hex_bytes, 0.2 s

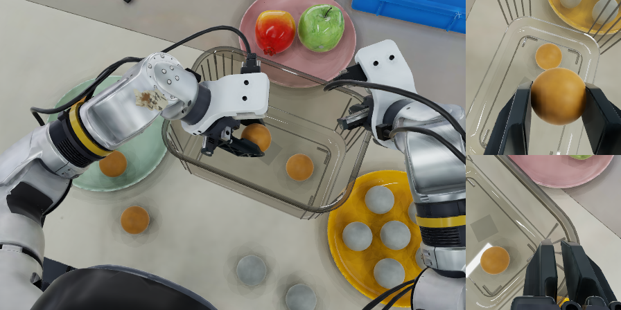R 165 576 290, -23 80 55, 92 0 38, 7. L 37 584 253, 71 70 -9, -9 -3 -100, 33. Camera 695, 0 93 37, 100 0 0

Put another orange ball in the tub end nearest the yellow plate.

800800800800800800FFF7BE7D28B884A7D07DAB91
